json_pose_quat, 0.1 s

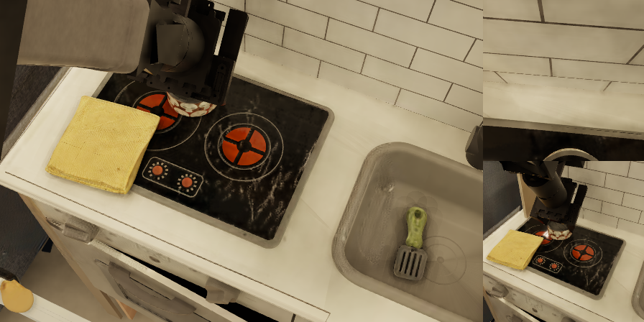R 444 54 91, 60 5 -80, 9 -100 0, 60. Camera 92 -169 675, 43 19 -88, 41 -91 0
{"arm": {"position": [0.444, 0.054, 0.091], "rotation": [0.013, -0.948, -0.044, -0.316], "gripper": 0.060}}

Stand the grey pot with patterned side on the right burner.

{"arm": {"position": [0.434, 0.041, 0.114], "rotation": [0.012, -0.950, -0.045, -0.310], "gripper": 0.051}}
